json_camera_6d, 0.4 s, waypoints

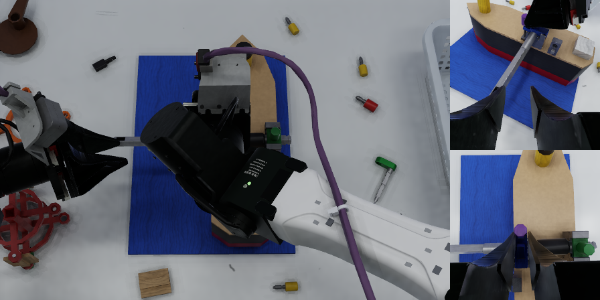R -7 -36 790, -1 -59 81, 100 -1 1, 15. L -149 1 771, 90 -32 28, 42 79 -45, 29. Camera 860, 1 -37 -93
{"right": {"position": [-0.007, -0.036, 0.790], "rotation": [-0.006, -0.809, -0.587, 1.000, -0.012, 0.006], "gripper": 0.015}, "left": {"position": [-0.149, 0.001, 0.771], "rotation": [0.077, -0.521, -0.850, 0.422, 0.789, -0.446], "gripper": 0.029}}

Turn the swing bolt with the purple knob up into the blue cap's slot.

{"right": {"position": [-0.007, -0.037, 0.791], "rotation": [0.001, -0.806, -0.592, 1.000, -0.008, 0.012], "gripper": 0.028}, "left": {"position": [-0.149, 0.001, 0.771], "rotation": [0.077, -0.519, -0.851, 0.422, 0.791, -0.443], "gripper": 0.029}}
